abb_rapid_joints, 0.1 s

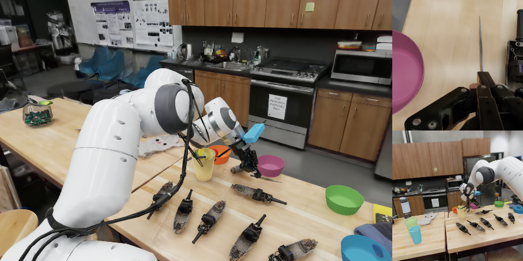R joints 22 46 -21 -84 -24 123 -72, 718 -46 63, 3 -57 -82, -100 -5 1, 3. Camera -125 -305 676, 76 48 -43, 52 -85 -4
MoveAbsJ [21.8,45.7,-20.7,-83.7,-24.0,123.3,-72.5], vmax, fine, tool0;
g_MoveTo 2.6;

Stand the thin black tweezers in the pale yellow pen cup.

MoveAbsJ [17.8,41.7,-17.9,-86.7,-19.2,125.9,-77.3], vmax, fine, tool0;
g_MoveTo 0.0;
